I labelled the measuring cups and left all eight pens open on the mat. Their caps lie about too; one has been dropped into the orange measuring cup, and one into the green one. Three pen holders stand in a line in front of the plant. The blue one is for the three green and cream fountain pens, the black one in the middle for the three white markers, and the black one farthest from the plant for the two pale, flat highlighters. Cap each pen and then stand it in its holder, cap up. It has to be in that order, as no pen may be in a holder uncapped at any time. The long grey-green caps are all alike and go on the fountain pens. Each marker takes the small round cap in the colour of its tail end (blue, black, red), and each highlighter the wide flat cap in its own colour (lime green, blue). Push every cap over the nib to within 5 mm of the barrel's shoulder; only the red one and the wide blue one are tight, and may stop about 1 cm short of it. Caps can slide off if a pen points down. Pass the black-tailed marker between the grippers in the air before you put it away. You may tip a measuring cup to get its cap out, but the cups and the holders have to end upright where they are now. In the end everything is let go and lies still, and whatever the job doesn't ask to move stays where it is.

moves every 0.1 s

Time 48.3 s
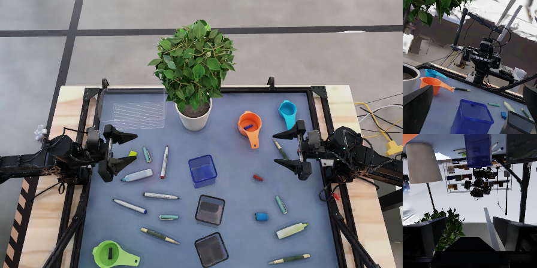C565 R557708334400501507493492401080 L453700333598489516512468406080

R500505495498498497500 L499502500504500502500
R500509490495496494500 L499504499507500505500
R499520478491492486492 L497508498516500510500
R499527469488489480492 L496512497522500514500
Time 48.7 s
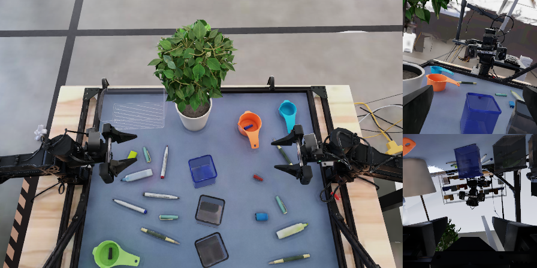C565 R557712329401510501498487401077 L453701332599494515514478403080

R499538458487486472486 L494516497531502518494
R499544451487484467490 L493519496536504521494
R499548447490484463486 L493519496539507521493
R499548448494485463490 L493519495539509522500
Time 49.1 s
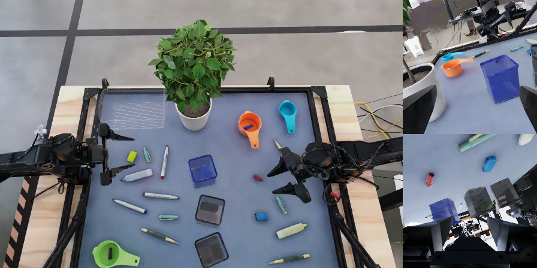C565 R556731308421555473509467406058 L450709330598518512505536407073

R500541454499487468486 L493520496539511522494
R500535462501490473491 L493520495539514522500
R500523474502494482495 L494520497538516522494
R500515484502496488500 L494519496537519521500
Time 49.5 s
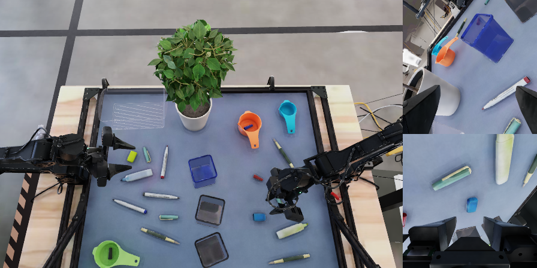C565 R557744295447578465509464407047 L448716329592539510477572435067

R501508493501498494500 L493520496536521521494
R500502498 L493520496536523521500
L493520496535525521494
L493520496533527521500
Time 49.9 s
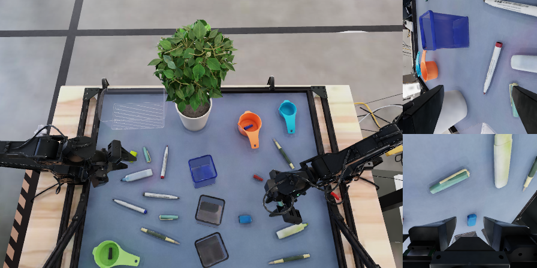C565 R557746294452581466508465407047 L444726327578563508438578495060

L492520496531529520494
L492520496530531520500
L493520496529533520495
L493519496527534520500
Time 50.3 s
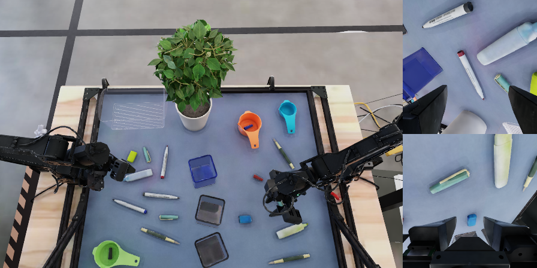C565 R557746294452581466508465407047 L441733325563578507429553546054

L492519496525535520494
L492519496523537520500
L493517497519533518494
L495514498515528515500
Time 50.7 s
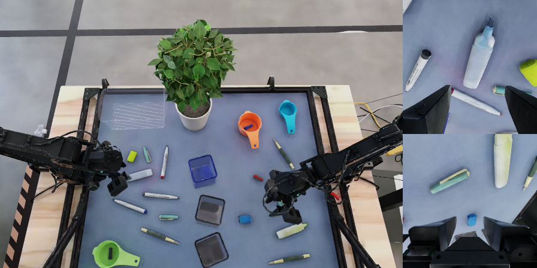C565 R557746294452581466508465407047 L438741324541591509457511590047

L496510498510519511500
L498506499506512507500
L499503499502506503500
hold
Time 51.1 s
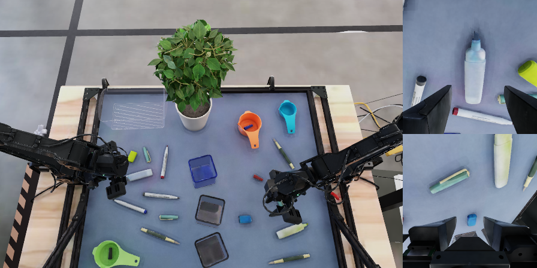C565 R557746294452581466508465407047 L436744324533594510471500596046

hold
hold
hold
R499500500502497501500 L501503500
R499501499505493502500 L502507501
